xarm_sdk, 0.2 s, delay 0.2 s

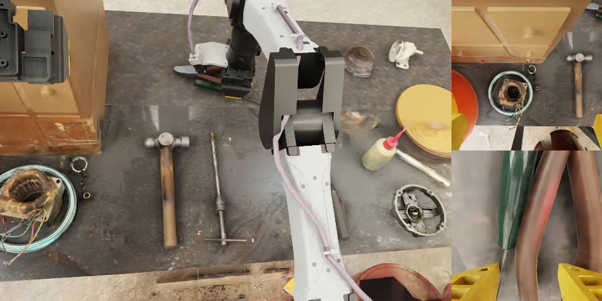R 540 -163 24, 9 0 -100, 99 -12 9, 44. L 278 159 380, 47 1 -88, 2 -100 0, 94. Camera 1 -4 702, 47 -16 -87, -8 -99 14
right.set_servo_cartesian([539.8, -163.4, 23.7, 175.0, -0.5, 83.2])
right.set_gripper_position(394)
left.set_servo_cartesian([277.6, 158.7, 380.1, -179.8, -28.1, 0.9])
left.set_gripper_position(850)

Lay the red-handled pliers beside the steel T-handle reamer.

right.set_servo_cartesian([535.6, -164.7, 18.8, 175.8, -0.3, 83.1])
right.set_gripper_position(404)
left.set_servo_cartesian([277.6, 158.8, 380.3, -179.8, -28.1, 0.9])
